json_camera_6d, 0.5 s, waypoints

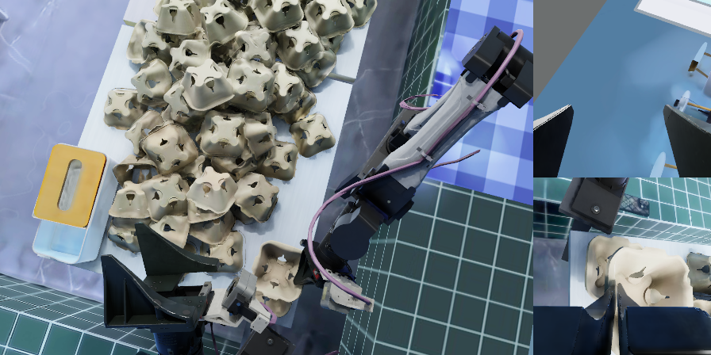R 63 200 757, -48 82 32, -86 -36 -35, 2. L -163 84 479, -11 -96 -27, 10 -28 96, 86. Camera 919, 0 -17 -99
{"right": {"position": [0.063, 0.200, 0.757], "rotation": [0.174, 0.443, -0.880, -0.861, -0.365, -0.354], "gripper": 0.002}, "left": {"position": [-0.163, 0.084, 0.479], "rotation": [0.989, -0.078, -0.124, 0.097, -0.277, 0.956], "gripper": 0.086}}

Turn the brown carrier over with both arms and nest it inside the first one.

{"right": {"position": [0.063, 0.198, 0.773], "rotation": [0.166, 0.468, -0.868, -0.855, -0.371, -0.363], "gripper": 0.000}, "left": {"position": [-0.182, 0.080, 0.485], "rotation": [0.971, -0.146, -0.187, 0.145, -0.262, 0.954], "gripper": 0.087}}
